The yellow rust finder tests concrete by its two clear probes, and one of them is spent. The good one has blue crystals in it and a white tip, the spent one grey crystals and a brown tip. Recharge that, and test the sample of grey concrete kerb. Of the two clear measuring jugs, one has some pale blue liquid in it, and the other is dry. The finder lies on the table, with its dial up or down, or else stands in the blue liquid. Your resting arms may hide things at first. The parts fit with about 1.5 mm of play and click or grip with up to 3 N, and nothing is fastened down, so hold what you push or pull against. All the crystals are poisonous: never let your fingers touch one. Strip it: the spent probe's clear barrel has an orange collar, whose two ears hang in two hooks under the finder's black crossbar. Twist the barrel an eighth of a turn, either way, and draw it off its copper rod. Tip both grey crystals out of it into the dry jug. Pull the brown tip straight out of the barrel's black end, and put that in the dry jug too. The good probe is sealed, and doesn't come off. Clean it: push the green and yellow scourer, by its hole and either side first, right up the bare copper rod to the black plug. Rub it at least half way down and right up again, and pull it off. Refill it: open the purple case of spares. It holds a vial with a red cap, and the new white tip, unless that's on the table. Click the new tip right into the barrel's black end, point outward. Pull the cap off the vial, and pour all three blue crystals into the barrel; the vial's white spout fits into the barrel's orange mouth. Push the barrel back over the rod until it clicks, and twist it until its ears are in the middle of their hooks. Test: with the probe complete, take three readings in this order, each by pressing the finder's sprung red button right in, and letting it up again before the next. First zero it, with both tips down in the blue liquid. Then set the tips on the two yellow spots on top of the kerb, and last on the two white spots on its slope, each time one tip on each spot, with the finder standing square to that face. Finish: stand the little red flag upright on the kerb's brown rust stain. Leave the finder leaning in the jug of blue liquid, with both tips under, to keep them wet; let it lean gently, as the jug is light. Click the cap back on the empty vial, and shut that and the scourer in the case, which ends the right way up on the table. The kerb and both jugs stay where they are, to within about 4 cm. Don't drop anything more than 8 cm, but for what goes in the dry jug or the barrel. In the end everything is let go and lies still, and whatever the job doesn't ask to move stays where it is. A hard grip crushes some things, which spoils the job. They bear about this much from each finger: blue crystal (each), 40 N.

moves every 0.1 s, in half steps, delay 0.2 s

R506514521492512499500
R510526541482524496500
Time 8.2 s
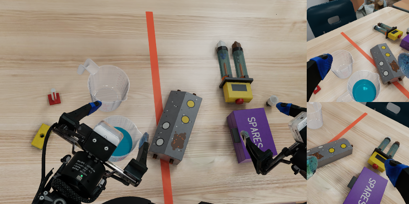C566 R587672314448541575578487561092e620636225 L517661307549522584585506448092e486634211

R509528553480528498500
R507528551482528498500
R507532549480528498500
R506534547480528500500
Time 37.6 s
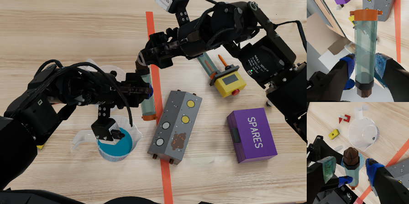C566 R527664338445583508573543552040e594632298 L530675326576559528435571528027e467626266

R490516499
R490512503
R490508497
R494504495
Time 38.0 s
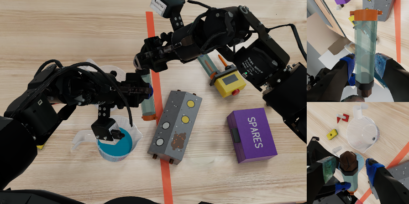C566 R525668338446584507574543552040e594632298 L530675326576559528435571528027e467626266

R496502496
R496502498500498500460
R496502498500498500460
R496502496500498500474
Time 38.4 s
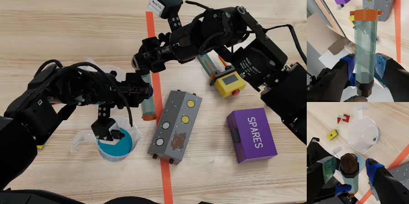C566 R525668338445584507574544552026e593632298 L530675326576559528435571528027e467626266

R500502498500500500478
R500502500500500500478
R500502500500500500478
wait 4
R499496506
R497492512
R497490516
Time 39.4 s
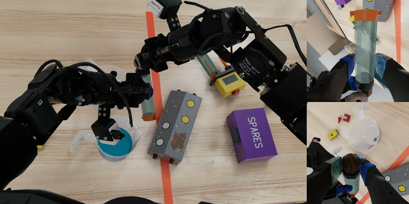C566 R525668337445583507573544553023e593632298 L530675326576559528435571528027e467626266

R496486520
R493480528
R493476533
R496480526
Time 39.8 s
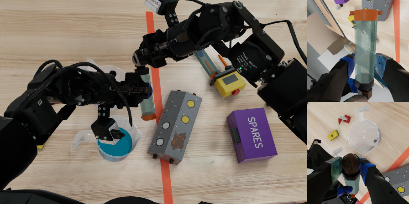C566 R524667340446584505573544553023e591630300 L530676327575559528435570528027e467626266

R499490510
R498494502
R498494500
R498494500
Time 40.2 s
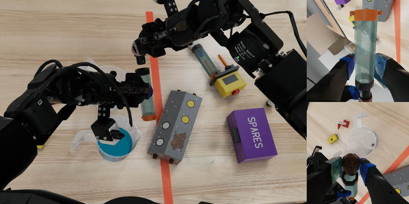C566 R523665343446584507574543553023e589628301 L530675326576559528435571528027e467626266

R498494500
R498496502
R498496502
R498496500
hold
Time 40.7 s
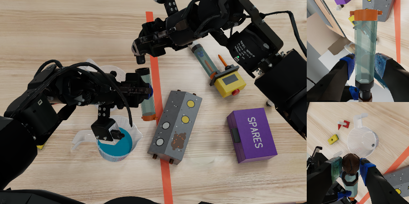C566 R523665343446584507573543553023e589628301 L530675326576559528435571528027e467626266

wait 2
R518506522508504505490 L492478479499498494490
R534512543517508512490 L486458460495496487490
R544518550519510512490 L476450454495494487490
R531524533517508510490 L478450454497492488490
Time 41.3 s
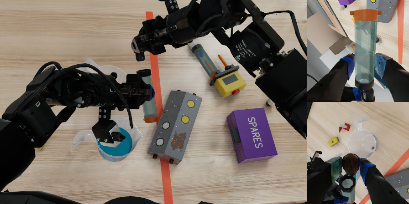C566 R525664348442580513572543554023e590629300 L529671322578556527438574526027e465623263

R514518523521506512490 L480448452497492488490
R505516514521504512490 L482450452497494488490
R481522490517500508490 L480448454497494488490
R463530470518498504490 L478448452497492488490
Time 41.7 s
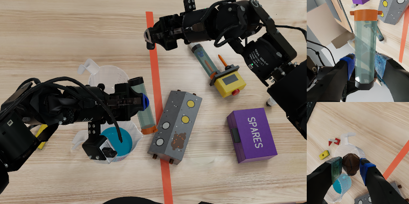C566 R529667354437572528571541557023e595633297 L526661313582549530444580521027e460614252

R452534457516496501490 L480450454497492490490
R449544449510494499490 L488474473498496496490
R454548454508494497490 L497492492
R456554454504494496490
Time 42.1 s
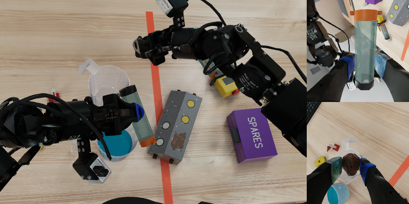C566 R522672349435567536571535562023e594638293 L522652305583544533449584516027e458605245

R473536469
R484540476500498496490
R486546481502498496490
R486556473
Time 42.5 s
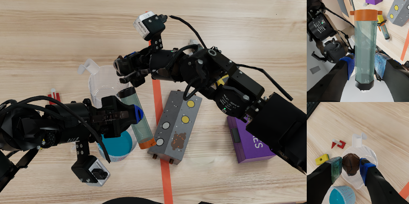C566 R515678344435566537569532565023e591641290 L522652305584544533449585516027e458604244

R484546474500496496490
R490536481
R491526485
R497524490
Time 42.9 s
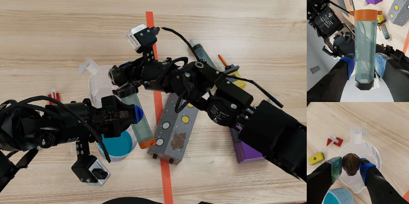C566 R513687340436568537569530566023e588643289 L522652305584544533449585516027e458604244

R497522492
R501526492e500496504
R499524490e499496506
R502520496
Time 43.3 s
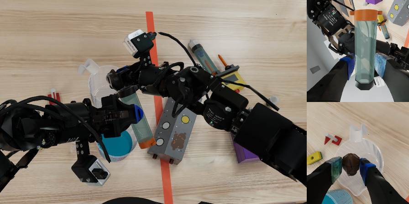C566 R512691339436568536569531565023e587643288 L522652305584544533449585516027e458604244

R502516502
R500512498
R496506496
R496502496
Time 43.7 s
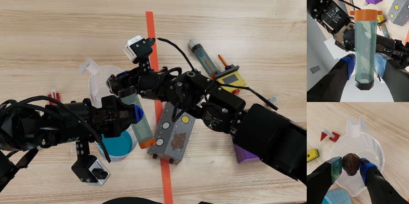C566 R513694339437568536569530565023e587643289 L522652305584544533449585516027e458604244

R496502496
R498502496
R498502496
R498502496
hold
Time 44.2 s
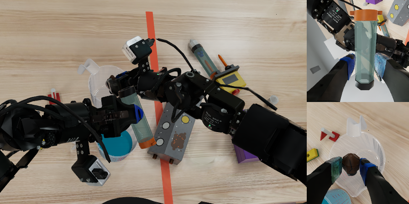C566 R513694339436568536569530566022e586643288 L522652305584544533449585516027e458604244

hold
R500500500500500500528
R500500500500500500528
R500500500500500500523
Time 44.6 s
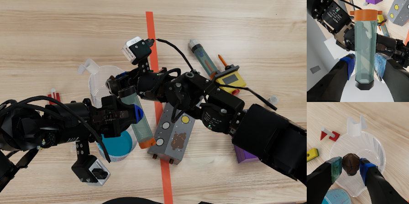C566 R513694339436568536569530566027e586643288 L522652305584544533449585516027e458604244

R500500498500500500505
hold
hold
hold
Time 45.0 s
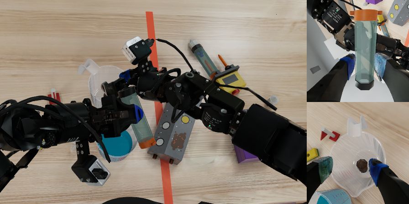C566 R512693339436568536569530566049e589643289 L522652305584544533449585516027e458604244

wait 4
R527468494494506495500
R555436489491514489500
R567440490495516491500
R563458492496514498500
R567478490494514495500
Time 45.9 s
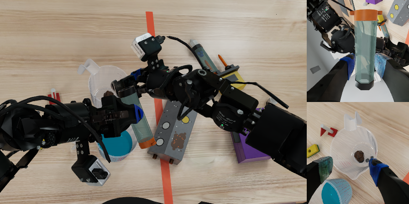C566 R521685337443573538575528560049e595642288 L522652305584544533449585516027e458604244

R545488494496510496500
R545492494498508498490
R561494494496512498490
R579498495497516494494
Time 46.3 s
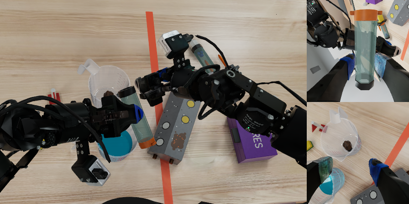C566 R531682336447575540580527554046e605641286 L522652305584544533449585516027e458604244

R548496499498510496500
R545500496498508498500
R562502498498512496500e533504467
R581506498501516494500e540504458
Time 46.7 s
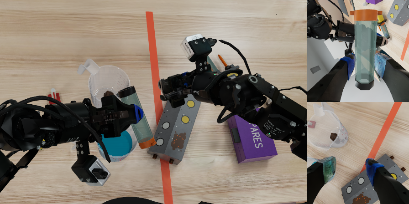C566 R542681335453577543584525548040e613641283 L522652305584544533449585516027e458604244

R550502499500510498500
R548502499500508498500
R562504502502512496500
R578510499503514494500
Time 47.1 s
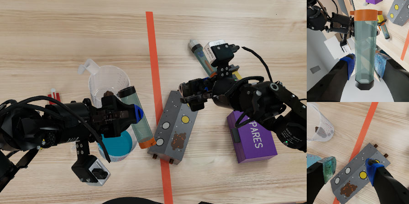C566 R554682335459578546589522541040e619640277 L522652305584544533449585516027e458604244

R548506499500510496500
R548506500502510496500
R560508502504512498500e521496466
R578514499503514494500e526492458
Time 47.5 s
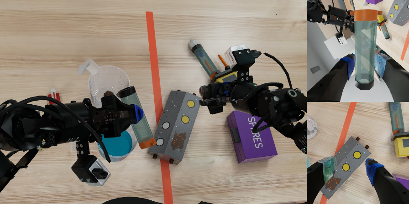C566 R566684335465579551592519534040e625638272 L522652305584544533449585516027e458604244

R552508503502508496500
R550508505504508496500
R564512504504512496500
R578520499503514492500
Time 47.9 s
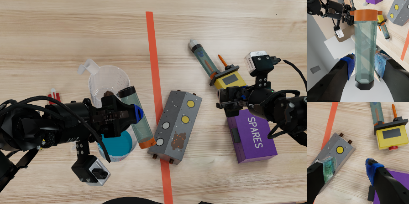C566 R577686335470578555595516528040e629636267 L522652305584544533449585516027e458604244

R552512503503510494500
R550512503502508496500
R564516504504510496500
R582524502503514492500
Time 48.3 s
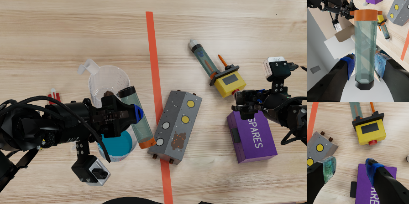C566 R588688335476578558597513522040e632634263 L522652305584544533449585516027e458604244

R554514501502510496500
R550514503504510496500
R562520506505510494500
R574526505503512492500
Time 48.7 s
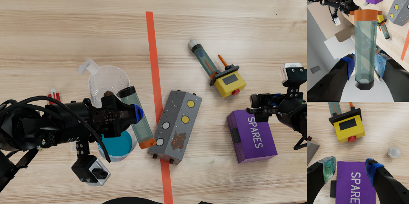C566 R601692335484576563598508515040e634632260 L522652305584544533449585516027e458604244

R554518505503510494500e497506488
R542518506502508496500e493510491
R533520507502506498500
R531522507
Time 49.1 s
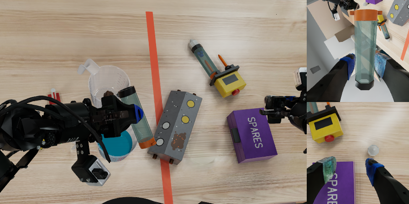C566 R611696337490576565599504510040e634632258 L522652305584544533449585516027e458604244

R525518508502504498500
R521512508
R515506509
R515504509502504498500
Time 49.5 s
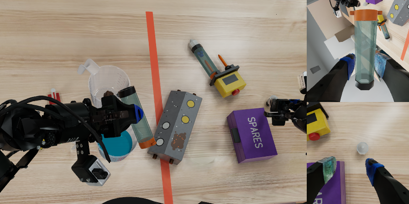C566 R616700337493576565600503508040e633634258 L522652305584544533449585516027e458604244

R513504509
R513506509
R515506509
R509502509
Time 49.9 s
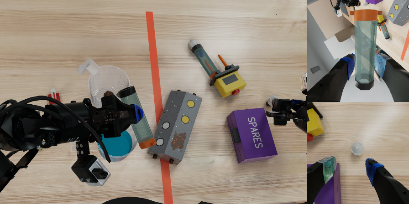C566 R619701338494575565600503506040e632634259 L522652305584544533449585516027e458604244

R504498504
R500496504
R500498504
R502498504
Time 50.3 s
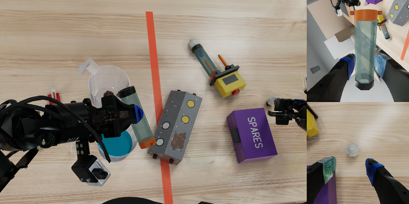C566 R620702339494575566600502506040e631635260 L522652305584544533449585516027e458604244

R502498504
R500498504
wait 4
R497518510494500497495
R495532516490500497495
R491536515488500499500
R497532510488500497500
R499522506492500497500
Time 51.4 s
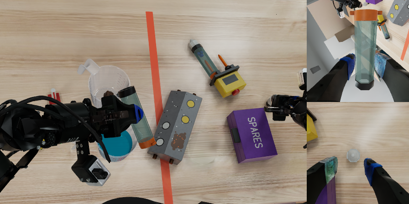C566 R619706342495578563600502506036e629637263 L522652305584544533449585516027e458604244

R502518502
R502518500
R500518502
R500516504
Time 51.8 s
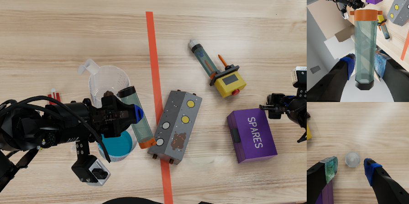C566 R619710343496580560600501506036e626639266 L522652305584544533449585516027e458604244

R500516504
R500516504
R500510502
R500504500
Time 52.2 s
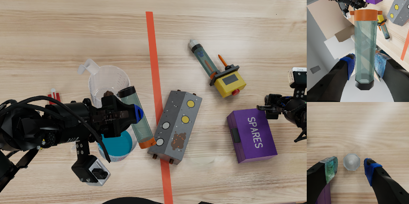C566 R618713344496580560600501505036e624641268 L522652305584544533449585516027e458604244

hold
R498502498498498502464
R498502500498498502464
R502500500500500500478
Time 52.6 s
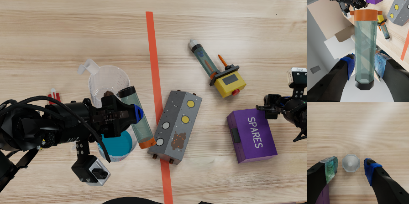C566 R618713344495580560600501506022e623641269 L522652305584544533449585516027e458604244

R500500500500500500478
R500502498498500500478
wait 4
R500470498498498502490 L511508491500514504490
R500440496498494504490 L522516482501526506490
R502448498 L517512490502520504490
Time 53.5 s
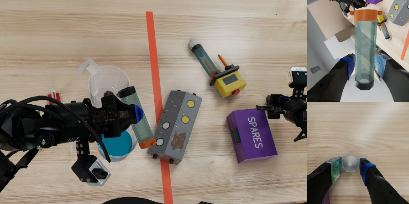C566 R617710344493581558600503508023e625639268 L524653303585546527449584519027e458606245

R491452491495492506490 L511508495502516504490
R470448479489486513490 L509510493503522506490
R465434483493482515490 L511512491503524506490
R461440484493484513490 L511510493503522506490
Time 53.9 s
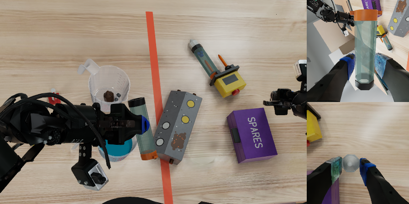C566 R614699342484583554598509515023e631634266 L526656300586549514449582527027e458609248

R448452479491484515490 L509512491505522507490
R442454480491484515490 L507512493505522507490
R467470489495490508490 L504506496504514504490
R465472491497492508490 L504508498504514504490
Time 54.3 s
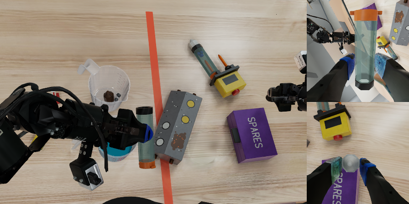C566 R605691338472585545595520523023e634631265 L528659297585552503450579536027e459612251

R451466485495492512490e496508496 L505512492503520506490
R437458484495490516490e492514497 L505516492503522506490
R461476490497494510490 L502508496504514504490
R459484484493494509490 L502510496504514504490
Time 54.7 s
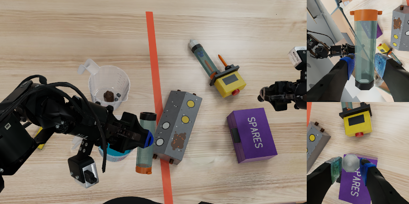C566 R597684336464584541592526528023e634630265 L529661296583555494452576544027e460615254

R448478479491494511490 L503516492503520506490
R432468480493490515490 L505520492503522506490
R457476492497494510490e484522500 L502512496504514504490
R459478490495496510490e478528500 L502512496504514504490
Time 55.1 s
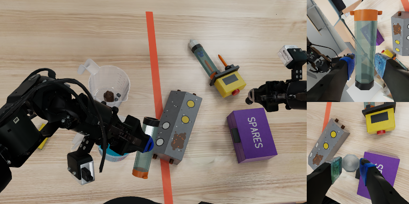C566 R587681331455583533588535531023e632633265 L529664294579559485455573551027e461618257

R448476481491496513490 L503516494503520506490
R432474474490492517490 L505520494503524506490
R459482486495496510490 L502512498504514504490
R459482488495496510490e476524504 L502514500504512504490
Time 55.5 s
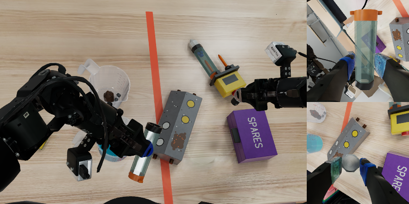C566 R577677328447581527584544532023e628637266 L529667293575562477460570559027e463620260

R446480479489494513490e467530505 L502520498505518507490
R432472476490494517490 L504522496505524507490
R463484487493498509490 L502512498502514504490
R459482484493498509490 L502514500502514504490
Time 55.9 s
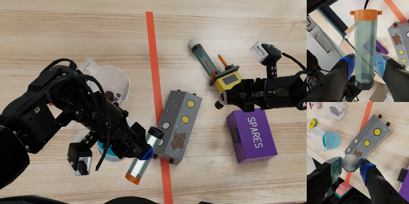C566 R566673324440578519579553532023e624641267 L530671292569566470465566566027e464622263

R446480475489496513490 L500522500505520507490
R431476465486492517490 L504524498505524507490
R461484482493496509490 L504514500504514504490
R462484478491496511490e474518502 L502504502
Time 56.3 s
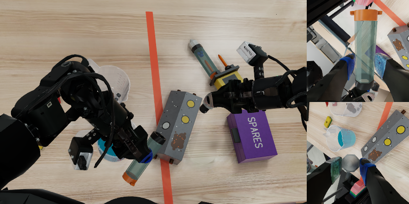C566 R555669319432573511572562529023e619644269 L530675291562569463472563572027e467625267

R452482471485496515490e468520501
R446480471486496517490
R466488479489498509490
R472490477489498509490
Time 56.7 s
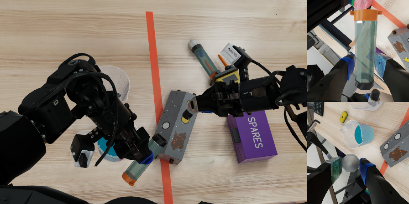C566 R547666314426568504566571526023e615647270 L530675291562570463472563573027e467625268

R476492476489498509490
R480492478491498507490
R484496480491498505490
R488496483491498505490
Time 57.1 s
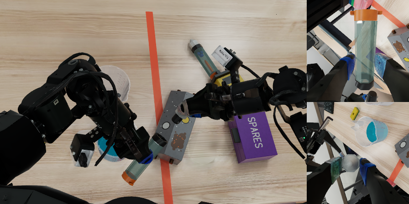C566 R543664311423564499562575523023e612648270 L530675291561570463472563573027e467625268

R489498485491498505490
R489498485494498503490
R489498485494500503490e485510491
R489498485494500503490e483510488
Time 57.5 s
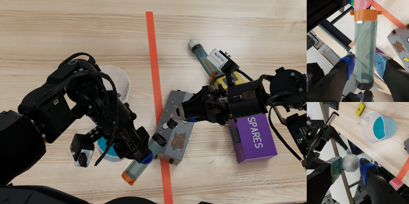C566 R541663309421562496560578521023e611649269 L530675291561570463472563573027e467625268

R495498493
hold
hold
hold
